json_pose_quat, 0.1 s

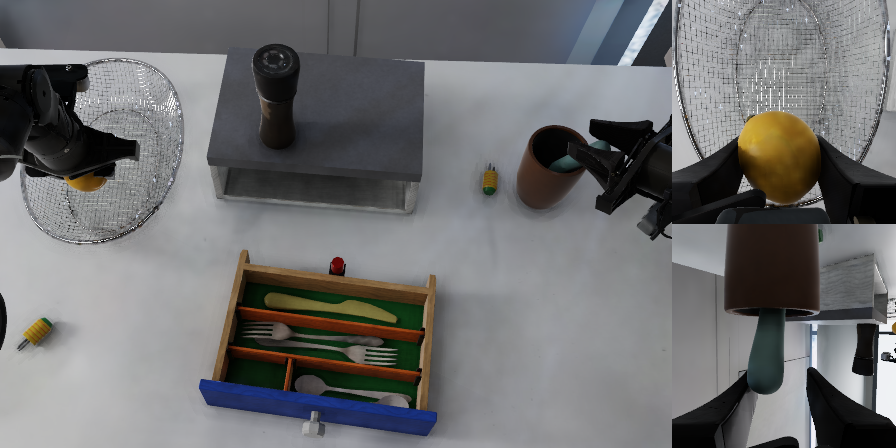R 520 -310 167, 64 71 -30, -74 67 0, 40. L 488 316 112, 25 1 -97, 3 -100 0, 54. Camera 5 7 861, 49 -1 -87, 2 -100 3
{"right": {"position": [0.520, -0.310, 0.167], "rotation": [0.542, -0.328, 0.737, 0.238], "gripper": 0.040}, "left": {"position": [0.488, 0.316, 0.112], "rotation": [0.003, -0.992, -0.016, -0.128], "gripper": 0.054}}

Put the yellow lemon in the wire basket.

{"right": {"position": [0.520, -0.309, 0.181], "rotation": [0.539, -0.333, 0.737, 0.235]}, "left": {"position": [0.487, 0.315, 0.095], "rotation": [-0.001, -0.992, -0.020, -0.127], "gripper": 0.044}}
